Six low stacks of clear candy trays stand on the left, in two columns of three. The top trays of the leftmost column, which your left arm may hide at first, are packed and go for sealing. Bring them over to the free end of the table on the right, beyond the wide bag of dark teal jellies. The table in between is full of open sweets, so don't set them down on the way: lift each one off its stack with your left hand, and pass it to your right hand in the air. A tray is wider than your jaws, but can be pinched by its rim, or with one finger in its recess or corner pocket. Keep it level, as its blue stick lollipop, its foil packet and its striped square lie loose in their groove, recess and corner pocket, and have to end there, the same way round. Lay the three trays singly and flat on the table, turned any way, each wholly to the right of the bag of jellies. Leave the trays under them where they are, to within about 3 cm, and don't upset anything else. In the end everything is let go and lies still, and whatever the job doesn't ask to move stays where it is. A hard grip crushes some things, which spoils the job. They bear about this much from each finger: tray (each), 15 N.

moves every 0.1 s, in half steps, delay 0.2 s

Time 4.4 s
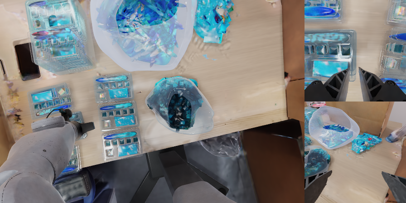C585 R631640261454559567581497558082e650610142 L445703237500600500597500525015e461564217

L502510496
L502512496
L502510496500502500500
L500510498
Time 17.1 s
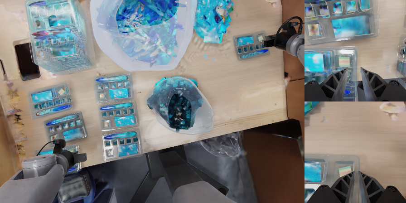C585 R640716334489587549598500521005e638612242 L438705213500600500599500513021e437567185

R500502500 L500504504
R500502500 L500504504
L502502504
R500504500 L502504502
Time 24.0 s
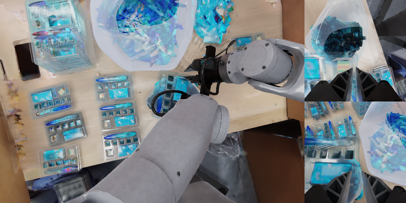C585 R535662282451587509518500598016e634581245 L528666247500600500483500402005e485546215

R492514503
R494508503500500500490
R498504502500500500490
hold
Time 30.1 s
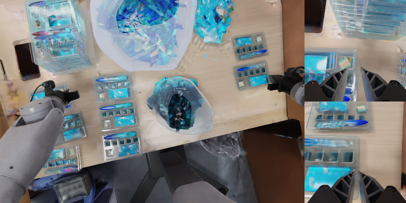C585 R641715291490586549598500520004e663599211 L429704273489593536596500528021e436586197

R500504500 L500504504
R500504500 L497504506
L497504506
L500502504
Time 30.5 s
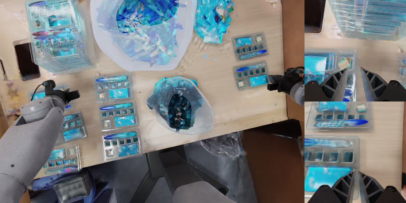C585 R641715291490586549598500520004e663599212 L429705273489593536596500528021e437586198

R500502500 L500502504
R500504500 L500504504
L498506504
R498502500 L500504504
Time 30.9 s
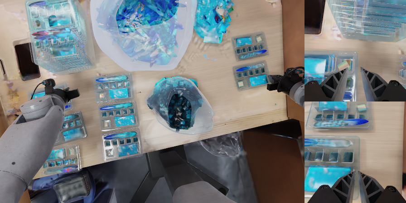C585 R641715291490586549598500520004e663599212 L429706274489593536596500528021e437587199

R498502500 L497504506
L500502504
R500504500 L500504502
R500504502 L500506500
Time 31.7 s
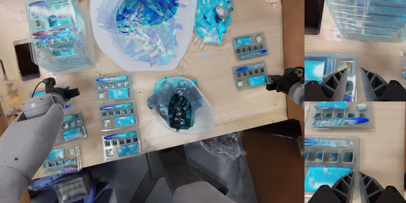C585 R641716291490586549598500520004e662599214 L429707275489593536596500528021e438588201

R498504500 L500506502
R498504500 L500506502
R500504500 L498506502
R500504500 L498504502498500498483
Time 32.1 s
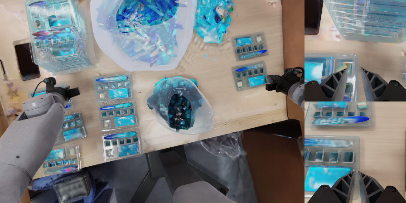C585 R641717291490586549598500520004e662599214 L428708276489593536596500528021e438589202

R500504500 L500502502498500500483
R498504500 L500500500500500500492
hold
hold
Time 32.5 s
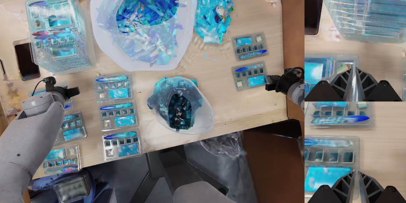C585 R641718291490586549598500520004e661599215 L428709276490593536596500528005e438589202

hold
L498500498500500500506
R500500500500500502512 L503482494
R500500498500500502512 L507462491
R503484490500500500508 L513438485
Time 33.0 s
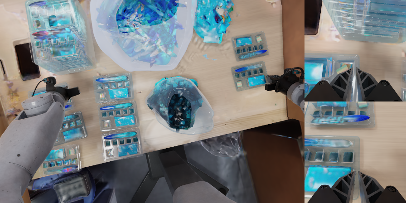C585 R641718291490586549598500520005e661599215 L429708276490593536596500528005e438588201

R506468480 L518424481
R498436476 L530424479500508500500
R492414477504500502500 L538430475502516500500e480480430
R464388495507488507500 L559438465502532500500e477492420
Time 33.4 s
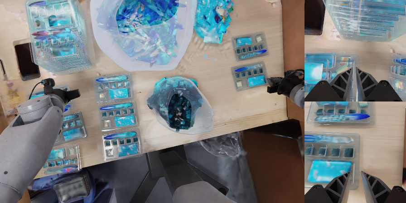C585 R641714287490588547598499522015e664600208 L432697272490593535596500526005e435582193

R445376505509478509500 L578440459502544498500
R432370518509472507500 L595440452500552496500
R430376518508470505500 L601442447500554498500
R422378519510468505500 L603442447502554498500e489524425
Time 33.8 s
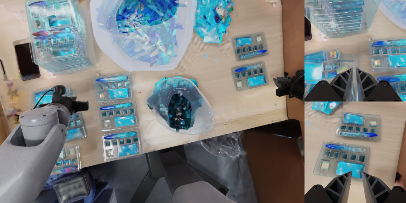C585 R633694285482586548594500534015e667604188 L445685264499593537600501500005e432580179

R418380517510468505500 L603444447502554498500e492528433
R404392514508466503500 L607448453502552496500
R391402510508464503500 L608450457502554498500
R375424503504458500500 L599462467502554500500
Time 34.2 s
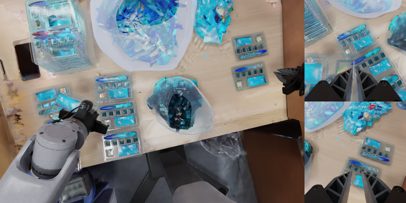C585 R618671288469583546584501554015e667604188 L466674253514593533592500461005e430581166

R368440496500454496500 L593474474500556502500e520428546
R358462489499454494500 L588484484500556502500e528424569
R355478487500456496500 L581492489500556502500
R353490481498456496500 L583498495500556502500
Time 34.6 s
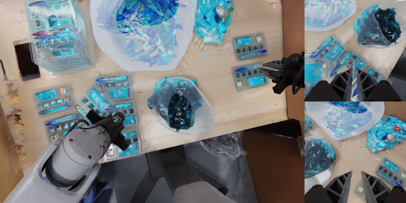C585 R594657288458583536566500575015e665599201 L487667247528592526570499429005e433574170

R355498477497456494500 L584502499500556502500
R363500480499458494500 L586504502500558502500
R369500482499460494500 L586504502498558502500
R389500484498468496500 L584504503500554502500e550492591
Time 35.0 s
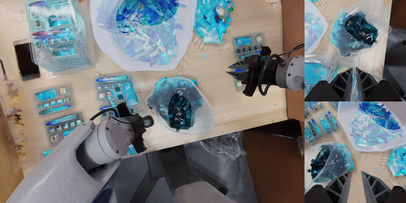C585 R565655284452585522541500591015e657591222 L504666246536592514536500407005e440564187

R407498486498474496500 L582504505500552502500e549502583
R437500488498482498500 L572502502500544500500
R455498492500486500500 L560502503500536500500
R480498496500494500500 L540502502500524502500
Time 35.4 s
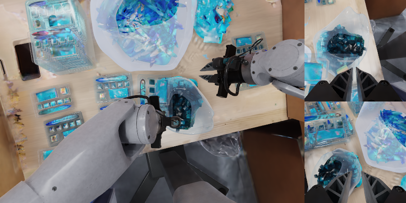C585 R545655282451586511522500598015e645585237 L521666246538593500499500400005e449562203

R492498499 L528502502500516502500
Re494484501 L514502501500508500500
Re494484499 L504502500
R502496504
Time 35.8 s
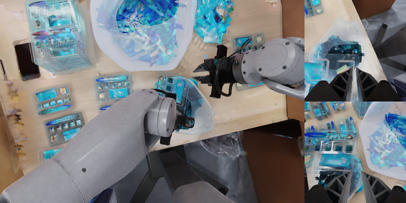C585 R541655281450586509518500598015e641584240 L528666247537593493484500401005e456561210

R500496502
hold
hold
R492510501
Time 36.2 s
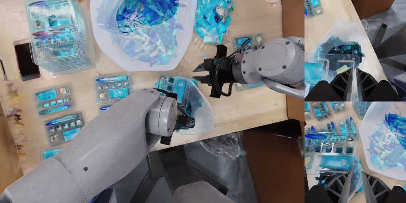C585 R541655281450586509518500598015e641582240 L528666247537593493483500401005e456561211

R484518503
R476532504498498498500
R472540503
R478536502
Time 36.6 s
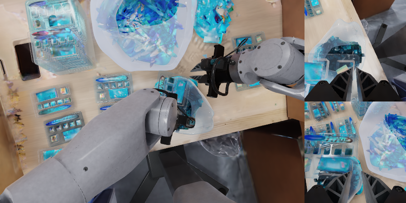C585 R539657282450586509518500598015e639583242 L528666247537593493483500401005e456561211

R484530499
R490520501e483494509
R492518499e485492507
R494512501
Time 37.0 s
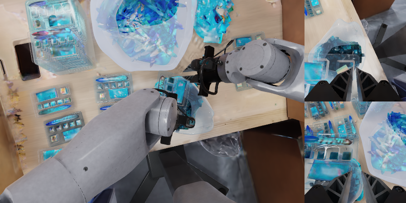C585 R535663282451587508517501598015e635584245 L528666247537593493483500401005e456561211

R492512501
R496508500500500500491
R498504500500500500491
hold
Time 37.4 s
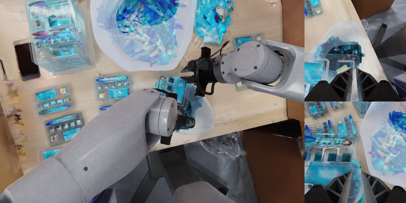C585 R534665283451587508517500598015e633584246 L528666247537593493483500401005e456561211

hold
hold
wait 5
L502498502500500500514
L502498504500500500510
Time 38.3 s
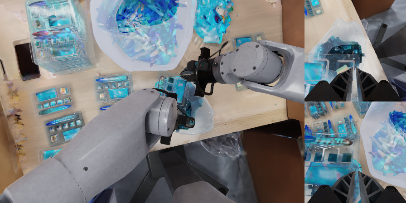C585 R533666282451587508517500599004e632584247 L528666247537593493483500401005e456561211

L501486506500500500505
L502472504
L501460508
L499454508
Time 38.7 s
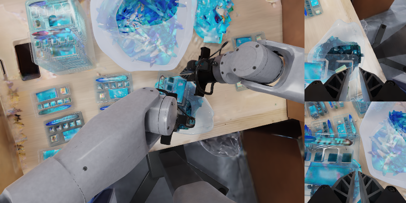C585 R534666283451587508517500598004e632584247 L528665247537593492483498401015e456560210

R520500500500506500500 L484446505504494500500
R538500501500512500500 L466438501504488500500
R568498506500522500500 L432454494502476500500
R586496508500530500500 L407474490502468500500e426524405
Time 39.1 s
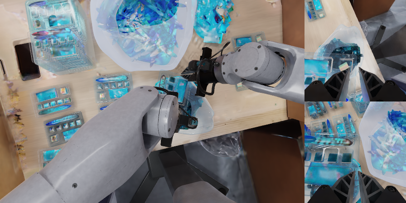C585 R534666283451587509519500598004e633584246 L528657247537593493484499401015e455557206

R612496510500538502500 L409486488502468500500e430536409
R628496509500542502500 L428488492502474498500
R637496512498548502500 L450490496502482500500
R639494512498550502500 L464494497502486500500
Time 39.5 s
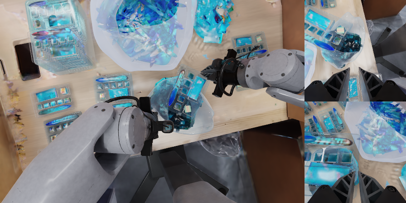C585 R554666285455587521541499591004e648587234 L510651244537593501504499400015e442560188

R641496513500548502500 L482496498500494500500
R640496510500548502500 L494498501
R642498509500550502500 L498498504
R640500506502550502500
